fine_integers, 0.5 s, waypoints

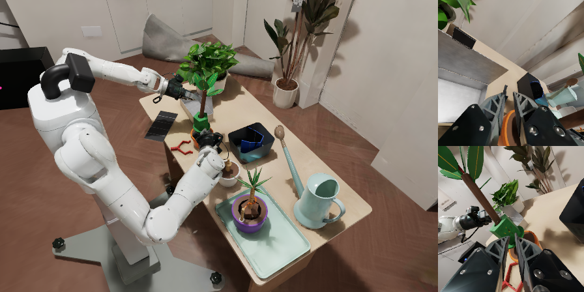R 457 4 162, 38 90 -21, 63 -42 -66, 9. L 512 222 171, 79 -44 -42, -5 -74 67, 11. Camera 83 -829 1082, 31 59 -74, 89 -46 0
45659,446,16216,-18255,-4043,-8720,911,51197,22156,17090,21693,3605,10947,1140

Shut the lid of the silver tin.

46451,-639,16601,-18664,-7387,-11498,0,54173,24580,18472,24717,1311,12261,0
